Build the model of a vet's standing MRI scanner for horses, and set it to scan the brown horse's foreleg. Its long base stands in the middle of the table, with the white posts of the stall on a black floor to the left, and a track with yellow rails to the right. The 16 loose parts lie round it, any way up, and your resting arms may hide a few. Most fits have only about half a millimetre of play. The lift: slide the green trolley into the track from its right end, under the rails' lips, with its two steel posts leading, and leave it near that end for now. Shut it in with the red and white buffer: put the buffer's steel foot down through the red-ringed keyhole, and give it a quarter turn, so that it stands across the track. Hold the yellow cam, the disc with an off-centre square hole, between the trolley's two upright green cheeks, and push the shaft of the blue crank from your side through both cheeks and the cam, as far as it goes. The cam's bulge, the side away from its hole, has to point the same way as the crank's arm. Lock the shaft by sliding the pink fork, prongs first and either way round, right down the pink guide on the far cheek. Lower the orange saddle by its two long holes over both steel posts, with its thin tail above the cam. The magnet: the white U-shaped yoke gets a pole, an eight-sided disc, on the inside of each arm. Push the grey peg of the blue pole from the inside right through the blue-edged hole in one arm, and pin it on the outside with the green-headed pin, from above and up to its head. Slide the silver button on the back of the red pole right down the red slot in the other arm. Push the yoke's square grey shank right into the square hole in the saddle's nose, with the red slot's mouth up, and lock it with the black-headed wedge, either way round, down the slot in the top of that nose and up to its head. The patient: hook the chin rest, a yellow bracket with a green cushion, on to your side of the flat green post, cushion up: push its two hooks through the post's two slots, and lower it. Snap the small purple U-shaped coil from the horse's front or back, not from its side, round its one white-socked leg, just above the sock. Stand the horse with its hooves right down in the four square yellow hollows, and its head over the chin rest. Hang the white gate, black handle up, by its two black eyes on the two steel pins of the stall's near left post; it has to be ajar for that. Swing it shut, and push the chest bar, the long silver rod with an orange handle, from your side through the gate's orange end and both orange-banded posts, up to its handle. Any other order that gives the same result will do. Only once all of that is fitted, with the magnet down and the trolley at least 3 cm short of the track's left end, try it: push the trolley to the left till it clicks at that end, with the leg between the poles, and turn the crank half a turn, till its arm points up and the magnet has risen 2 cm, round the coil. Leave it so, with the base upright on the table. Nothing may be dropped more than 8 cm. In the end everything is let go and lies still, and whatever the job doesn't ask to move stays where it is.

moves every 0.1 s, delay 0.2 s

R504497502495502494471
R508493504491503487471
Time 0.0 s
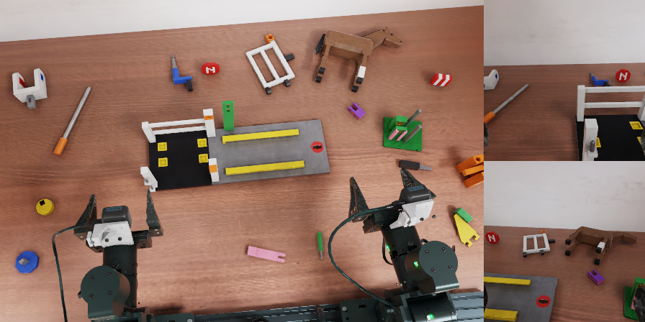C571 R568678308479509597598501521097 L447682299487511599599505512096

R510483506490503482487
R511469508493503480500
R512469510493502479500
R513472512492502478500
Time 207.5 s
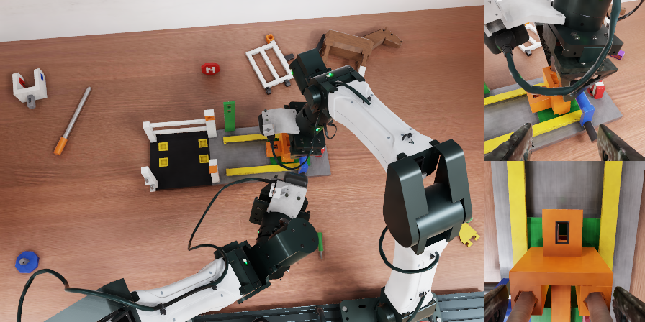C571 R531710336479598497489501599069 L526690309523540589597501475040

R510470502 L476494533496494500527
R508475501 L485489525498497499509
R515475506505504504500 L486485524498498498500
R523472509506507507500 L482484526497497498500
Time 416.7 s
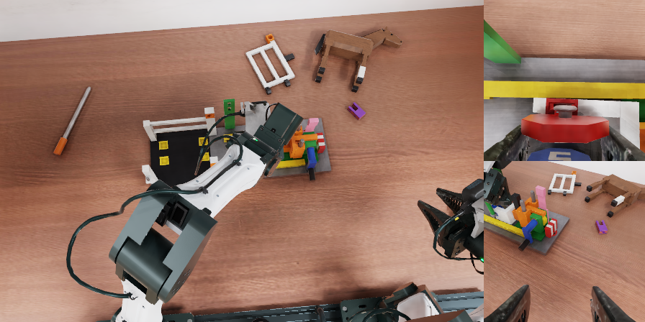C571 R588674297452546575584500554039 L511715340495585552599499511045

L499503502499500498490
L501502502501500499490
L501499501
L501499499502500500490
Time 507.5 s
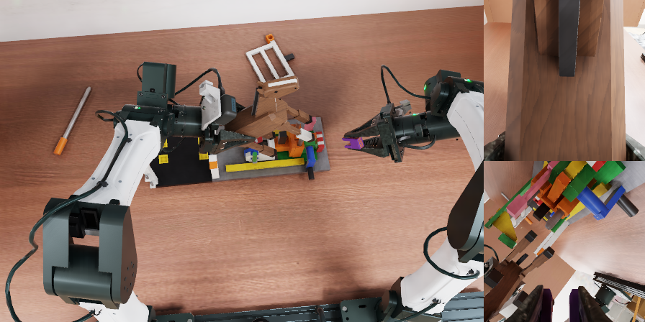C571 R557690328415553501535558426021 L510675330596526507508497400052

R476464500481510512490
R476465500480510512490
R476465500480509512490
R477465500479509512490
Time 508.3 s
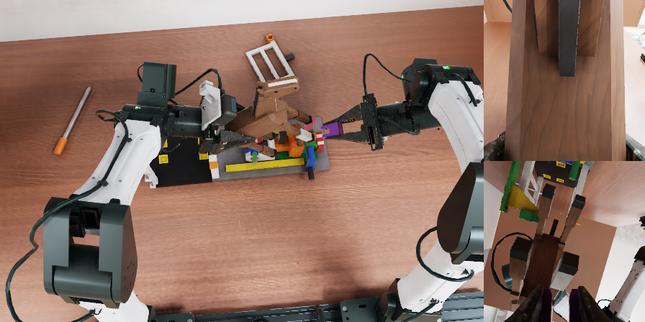C571 R542676327407537494514520403021 L510675330596526507508496400052

R488477499486505508490
R487477499487504508490
R489480499490503507490
R491484499492503506490
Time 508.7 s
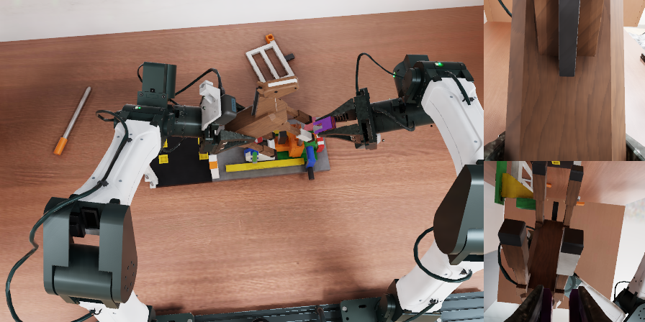C571 R538673327406532493510508401021 L510675330596526507508496400052

R491488499494502505490
R490490498495502505490
R490492498496502505490
R491492495495502504490
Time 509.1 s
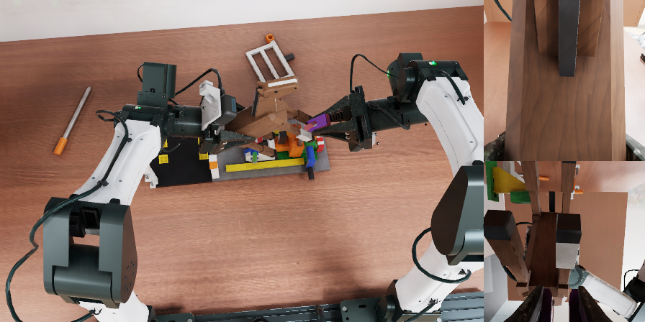C571 R535671327405529492508500400021 L510675330596526507508496400052

R494492493495501504490
R497490492497501504490
R498489493499501504490
R498489493500501503490
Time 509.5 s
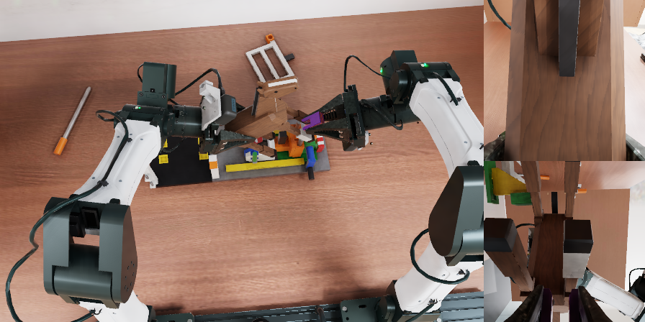C571 R533672328404528492508496400021 L510675330596526507508496400052

R499489493500501503490
R499489492500500503490
R499491494
R499495497
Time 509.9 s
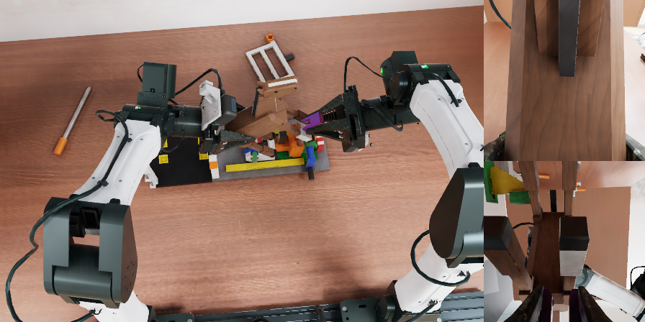C571 R533671327404528492507495400021 L510675330596526507508496400052

R499498498
hold
hold
hold
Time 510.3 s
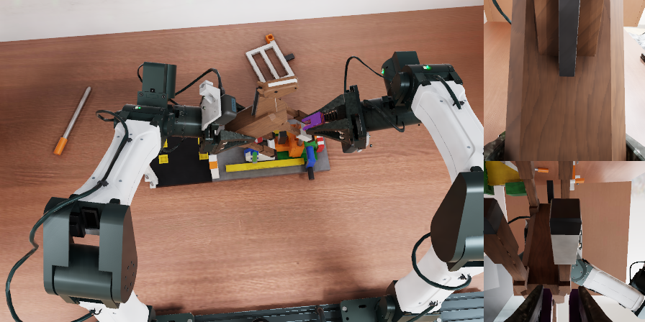C571 R533669327404526492507495400021 L510675330596526507508496400052

hold
R500500498
R499500496500499500490
R499500497
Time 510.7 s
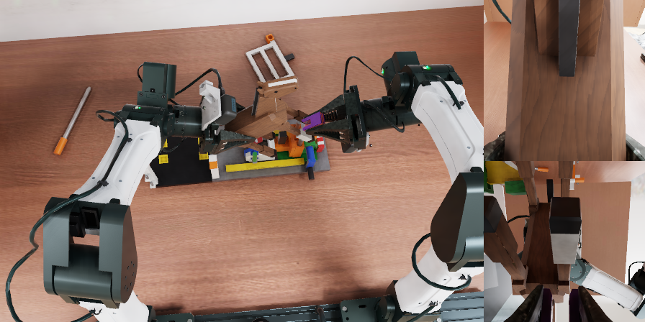C571 R533669326404525492507496400021 L510675330596526507508496400052

R499501500
R499503501
R499504502
R497505501
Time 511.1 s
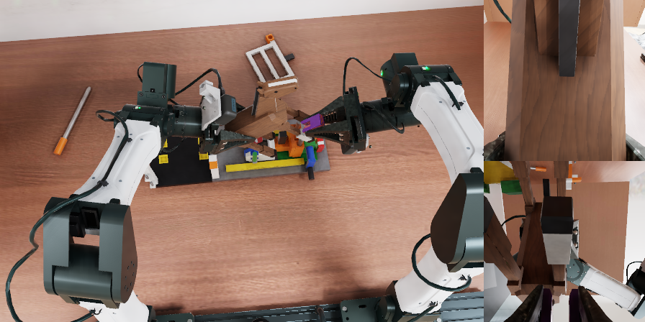C571 R532669325404525491508496400021 L510675330596526507508496400052

R496506502
R496506501
R496505501
R496504501
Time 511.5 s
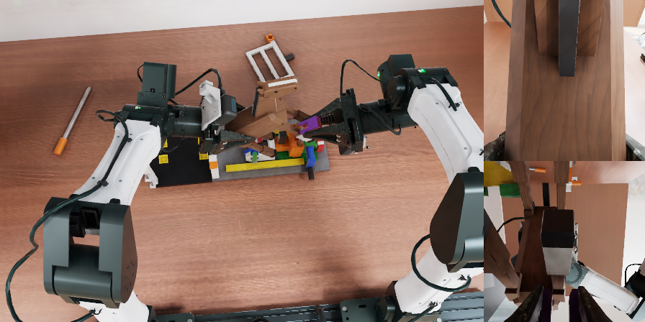C571 R531671325404525491509497400021 L510675330596526507508496400052

R496504501
R496505500
R496506500498501499490
R496506500497501498490
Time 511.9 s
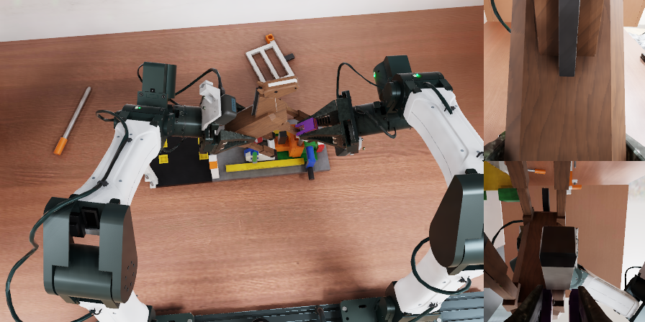C571 R530673325404525491509498400021 L510675330596526507508496400052

R495506499496501498490
R494507499496501498490
R494508499496501498490
R494509498496500498490
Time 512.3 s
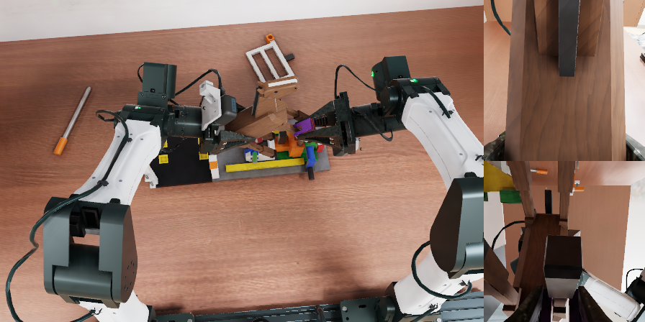C571 R529673326404525492508499400021 L510676330596526506508496400052

R493510498496500498490
R493510498496500498490
R494510498496500498490
R494508498496500498490 L499498500
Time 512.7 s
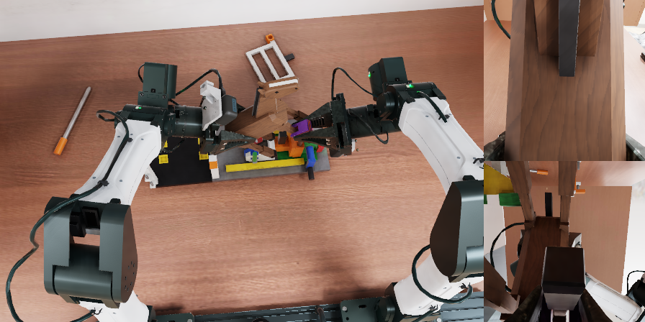C571 R528675326403525493508499400021 L510676330596526507508496400052

R495508498496500498490 L499498500
R497506498497500498490
R499505499498500498490
R499505500
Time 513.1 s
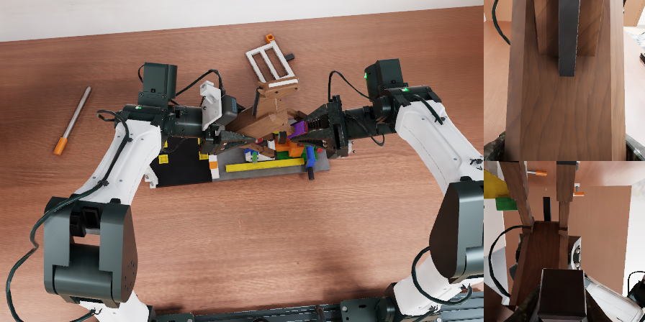C571 R526676325403525492508498400021 L510676330596526506508496400052

R499505500
R499505500
R499505500
R499505500
R499504500
R499504500
R499503500
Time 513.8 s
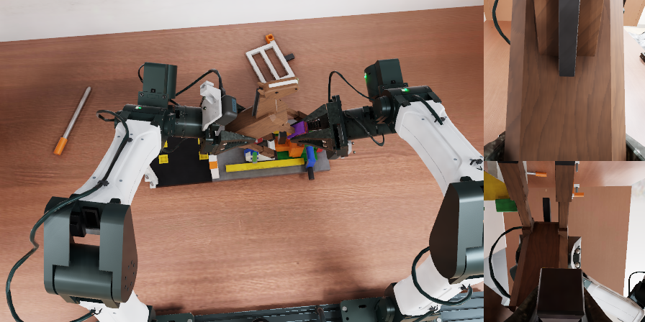C571 R526676325404525492508497400021 L510676330596526506508496400052

R499503500
R499503500
R499503500
R499502500 L501498500
R499502500
R499502500
R499502500
R499502500
R500502500
R500502500
R500502500
